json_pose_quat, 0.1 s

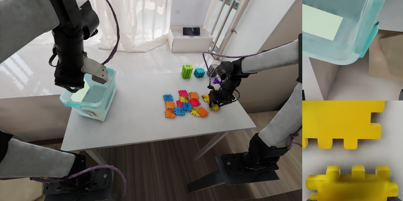R 289 -305 18, -1 0 -100, 4 -100 0, 43. L 246 304 257, 19 33 -92, -98 -3 -21, 61. Camera -92 103 560, 62 -10 -78, -10 -99 5
{"right": {"position": [0.289, -0.305, 0.018], "rotation": [0.002, -1.000, -0.020, 0.007], "gripper": 0.043}, "left": {"position": [0.246, 0.304, 0.257], "rotation": [0.189, -0.717, 0.670, 0.046], "gripper": 0.061}}

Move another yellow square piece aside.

{"right": {"position": [0.290, -0.305, 0.034], "rotation": [0.002, -1.000, -0.012, 0.005], "gripper": 0.068}, "left": {"rotation": [0.190, -0.717, 0.670, 0.045], "gripper": 0.062}}
